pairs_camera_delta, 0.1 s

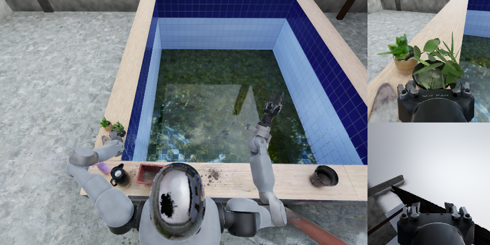R 500 -154 1010, 36 -92 -16, 14 22 -96, 58. L -518 69 1519, -26 -32 91, 95 -27 17, 74. Camera 1330, -1 -56 -83

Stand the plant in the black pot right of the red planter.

R: position x=+0 y=+0 z=+0 rotation rx=+0.1 ry=+0.0 rz=+0.0 grip=+1 | L: position x=+2 y=-6 z=-13 rotation rx=+0.0 ry=+0.1 rz=+0.0 grip=-41
